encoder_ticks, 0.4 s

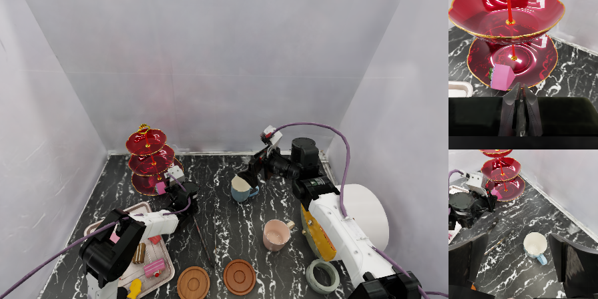R joints 12 88 81 -9 -40 -10, 423 -114 311, 60 77 -22, 79 -62 -1, 94. L joints -30 118 65 34 -61 -19, 492 181 97, 84 52 -15, 53 -85 4, 0. Camera -52 -33 857, 70 0 -71, 0 -100 0
2185,3050,2970,1944,1595,1936,94,1706,3394,2790,2439,1354,1833,0

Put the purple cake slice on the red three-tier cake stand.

2185,3050,2970,1944,1595,1936,94,1792,3289,2697,2296,1601,1849,70
